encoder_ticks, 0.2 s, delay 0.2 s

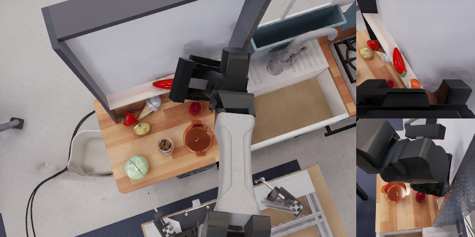R joints -22 93 70 -33 -30 -79, 400 -115 150, 64 27 -72, 73 -49 48, 50. Camera 154 41 966, 19 -7 -98, -29 -96 1
1793,3108,2847,1678,1711,1152,50

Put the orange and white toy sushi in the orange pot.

1785,3100,2849,1661,1704,1148,51
